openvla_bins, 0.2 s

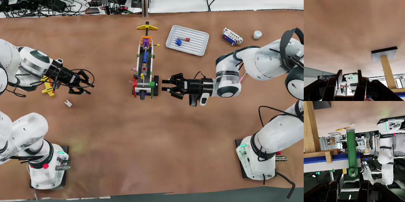R 59 -76 1111, -100 -5 2, -5 86 -51, 39. L -322 -61 1213, 77 45 45, 32 -88 35, 38. Camera 1221, 0 -43 -90

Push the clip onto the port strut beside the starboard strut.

128 128 128 128 128 128 114 109 127 133 134 118 142 110
